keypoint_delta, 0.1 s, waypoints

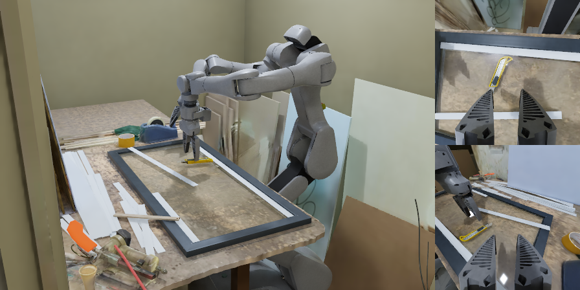R -191 671 2109, -34 69 -64, -88 0 47, 59. L -115 736 1901, -1 99 16, 56 13 -82, 75. Camera 816, 0 34 94, 100 0 0

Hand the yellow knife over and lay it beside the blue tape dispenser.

R501499499493500503502500500 L493498543476497474514509485
